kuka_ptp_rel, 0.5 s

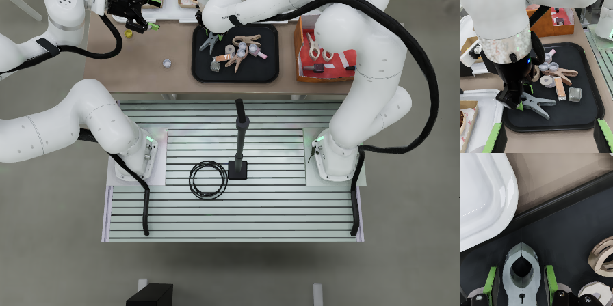R joints 30 26 22 -104 -14 128 85, 416 83 23, 0 0 -100, -44 -90 0, 50. L joints -54 -58 59 -157 -21 127 96, 352 251 216, -2 -90 -44, -100 2 0, 88. Camera -315 8 1108, 22 1 -98, 1 -100 -1

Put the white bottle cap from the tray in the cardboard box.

R: PTP_REL {A1 -1.61, A2 -13.06, A3 0.94, A4 -4.62, A5 6.49, A6 -6.90, A7 -8.00}
R: GRIP(50.1)
